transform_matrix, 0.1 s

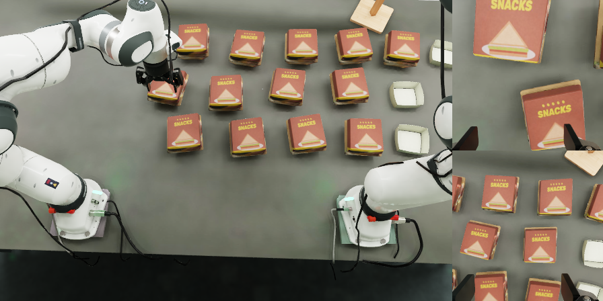R 533 -461 515, 7 5 -100, 11 -99 -4, 89. L 344 217 234, -14 1 -99, -2 -100 0, 89. Camera -222 -20 1242, 33 1 -94, 3 -100 0
right matrix: 0.992 0.110 0.069 0.533 0.107 -0.993 0.051 -0.461 0.074 -0.043 -0.996 0.515; gripper: 0.089
left matrix: 0.989 -0.018 -0.143 0.344 -0.017 -1.000 0.007 0.217 -0.143 -0.004 -0.990 0.234; gripper: 0.089

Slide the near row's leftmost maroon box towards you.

left matrix: 0.988 -0.004 -0.155 0.327 -0.004 -1.000 -0.003 0.191 -0.155 0.004 -0.988 0.214
